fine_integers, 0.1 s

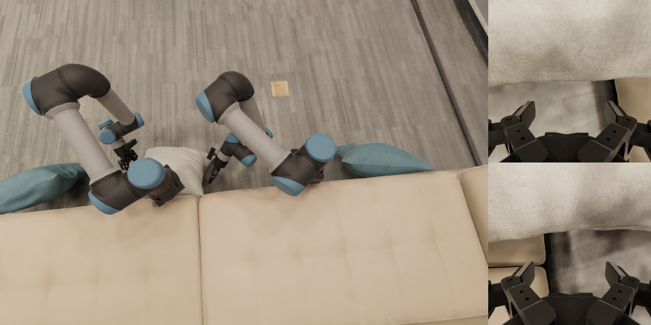R 82 141 125, -49 56 -67, 71 -20 -68, 85. L 202 570 118, -71 -23 -67, -70 19 68, 85. Camera -294 10 1534, 30 -5 -95, -15 -99 0
8234,14142,12498,-19555,-12370,1597,8495,20242,57046,11789,15690,-17317,-4237,8494

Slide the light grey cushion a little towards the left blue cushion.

8241,14751,12398,-19542,-12380,1628,8494,19830,56427,11786,15629,-17301,-4289,8493
